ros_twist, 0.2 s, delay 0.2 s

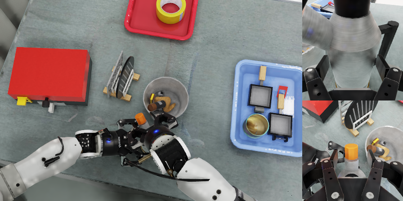R 366 25 178, 50 45 -74, 68 -74 0, 57. L 332 -5 79, 31 -89 -34, -94 -33 0, 77. Camera 156 -42 1052, 30 6 -95, 21 -98 0

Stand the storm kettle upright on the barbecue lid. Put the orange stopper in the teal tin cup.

right_twist: {linear: {x: 0.003, y: 0.003, z: -0.004}, angular: {x: 0.00, y: 0.01, z: 0.03}}
right_gripper: {position: 0.000}
left_twist: {linear: {x: 0.000, y: 0.000, z: 0.000}, angular: {x: 0.00, y: 0.00, z: 0.00}}
left_gripper: {position: 0.024}
